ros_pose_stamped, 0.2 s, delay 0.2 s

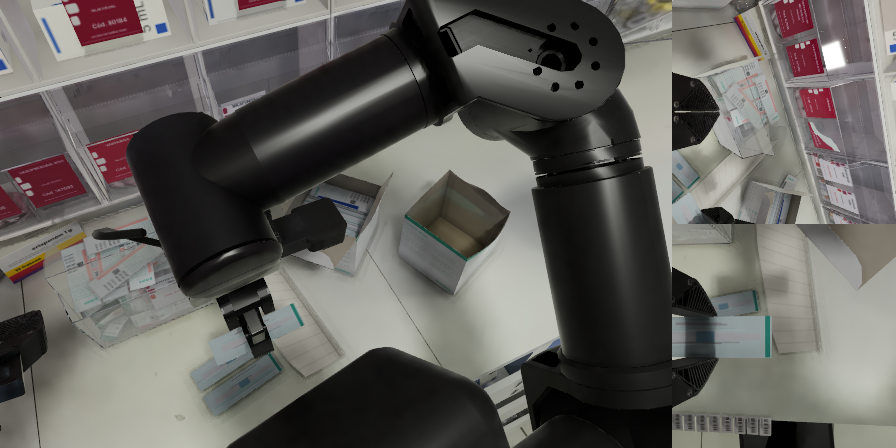R 338 -27 179, 2 -3 -100, -100 7 -3, 36. L 380 175 336, 68 -41 -61, -51 -86 0, 0. Camera 41 37 796, 51 -33 -79, -52 -85 1
right_pose: {position: {x: 0.3383, y: -0.0274, z: 0.1794}, orientation: {x: 0.681, y: -0.732, z: 0.020, w: 0.002}}
right_gripper: {position: 0.0358}
left_pose: {position: {x: 0.3804, y: 0.1753, z: 0.3365}, orientation: {x: 0.865, y: -0.235, z: 0.428, w: 0.118}}
left_gripper: {position: 0.0000}

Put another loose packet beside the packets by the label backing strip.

right_pose: {position: {x: 0.3038, y: -0.0094, z: 0.0466}, orientation: {x: 0.739, y: -0.674, z: 0.004, w: 0.005}}
right_gripper: {position: 0.0247}
left_pose: {position: {x: 0.3806, y: 0.1754, z: 0.3364}, orientation: {x: 0.865, y: -0.235, z: 0.428, w: 0.118}}
